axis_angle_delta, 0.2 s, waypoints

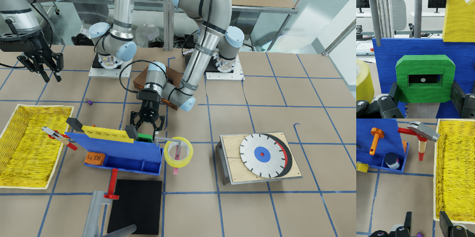R 420 -427 314, 34 3 -94, 9 -100 0, 39. L 607 -83 197, 96 -13 -26, -13 -99 2, 66. Camera 860 13 813, -48 5 -87, 1 100 5

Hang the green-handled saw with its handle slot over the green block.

right position: 0.0 0.0 0.0; gripper: 3.9
left position: 0.5 0.0 -0.2; rotation: 0.80 0.32 -0.51 0.2; gripper: 2.6
